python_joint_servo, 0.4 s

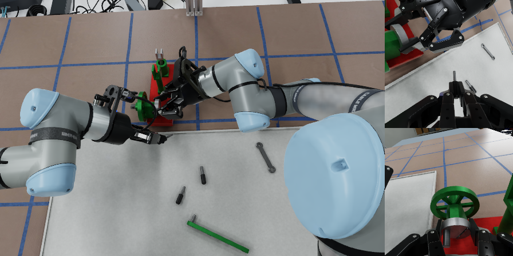R joints 102 -48 99 -155 -35 -63, 574 117 68, -4 83 -56, 99 -5 -15, 46. L joints -86 -97 -131 -38 50 30, 451 101 116, 9 -64 -76, -49 -69 53, 12. Camera 176 -4 792, 41 2 -91, -2 -100 -4
right.servo_j([1.788, -0.843, 1.730, -2.709, -0.608, -1.106])
right.gripper.move(0.046)
left.servo_j([-1.502, -1.693, -2.280, -0.665, 0.872, 0.524])
left.gripper.move(0.012)

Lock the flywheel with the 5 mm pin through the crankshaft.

right.gripper.move(0.006)
left.servo_j([-1.381, -1.680, -2.340, -0.474, 0.915, -0.019])
left.gripper.move(0.000)
